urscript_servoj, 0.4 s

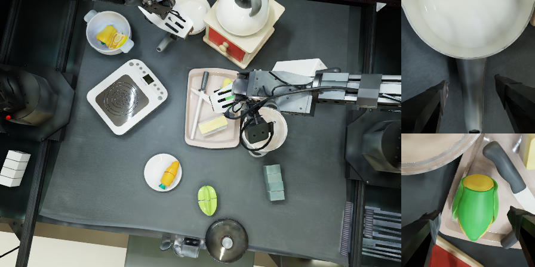R joints -7 16 16 -10 52 -116, 84 -60 51, 15 7 -99, -43 90 -1, 59. L joints 32 14 20 11 44 -36, 243 131 54, 21 -11 -97, -49 -87 -1, 41. Camera -109 7 709, 12 1 -99, 13 -99 0
servoj([-0.1289, 0.2844, 0.2850, -0.1692, 0.9110, -2.0261]) # right
rq_move(0) # right
servoj([0.5584, 0.2443, 0.3517, 0.1956, 0.7708, -0.6324]) # left
rq_move(76) # left

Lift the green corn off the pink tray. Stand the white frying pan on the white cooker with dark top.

servoj([-0.1281, 0.3371, 0.2998, -0.1790, 0.8454, -2.0112]) # right
servoj([0.5551, 0.3040, 0.3789, 0.2143, 0.6822, -0.6589]) # left
rq_move(74) # left
